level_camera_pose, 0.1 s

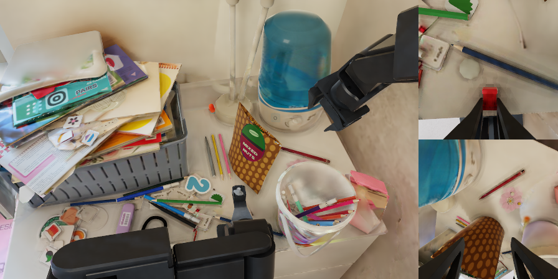R 242 568 520, -22 94 26, 53 34 -78, 57. L 65 744 310, -3 94 34, 100 0 9, 17. Camera 765, 0 78 63, 100 0 0
R561642380478594526553534422057 L516686327497594534600500509017

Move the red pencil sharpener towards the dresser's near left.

R561642380478594526553534422058 L517686328497594535600500509011
